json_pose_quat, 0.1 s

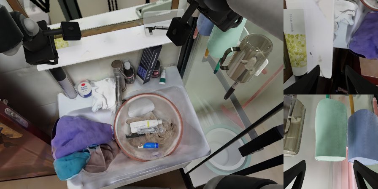R 461 -208 656, 33 -59 -74, 84 54 -5, 70. L 451 232 508, 27 1 -96, -91 -33 -26, 38. Camera 90 -44 954, 48 3 -88, 4 -100 -1
{"right": {"position": [0.461, -0.208, 0.656], "rotation": [0.305, 0.438, 0.823, -0.194], "gripper": 0.070}, "left": {"position": [0.451, 0.232, 0.508], "rotation": [0.084, -0.809, 0.572, -0.108], "gripper": 0.038}}

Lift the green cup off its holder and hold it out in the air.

{"left": {"position": [0.470, 0.250, 0.512], "rotation": [0.090, -0.811, 0.567, -0.112], "gripper": 0.039}}
